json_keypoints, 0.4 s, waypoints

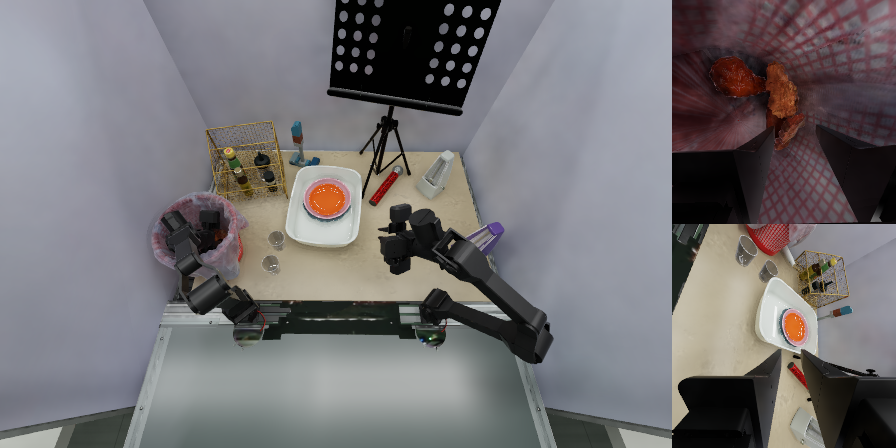R 179 -120 263, 55 57 -61, 72 6 69, 21. L 268 442 73, 56 -6 -83, 82 -10 56, 47. Camera -166 13 950, 48 0 -88, 0 -100 0
{"right": {"points": [113.0, -188.7, 336.5, 163.7, -121.2, 248.6, 193.5, -118.9, 277.4]}, "left": {"points": [200.8, 449.3, 172.1, 295.3, 438.9, 91.4, 240.0, 445.4, 53.8]}}

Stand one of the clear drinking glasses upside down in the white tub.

{"right": {"points": [113.0, -188.7, 336.5, 163.7, -121.3, 248.8, 193.4, -118.9, 277.4]}, "left": {"points": [200.2, 447.9, 321.0, 296.0, 436.9, 241.7, 240.1, 444.4, 202.8]}}
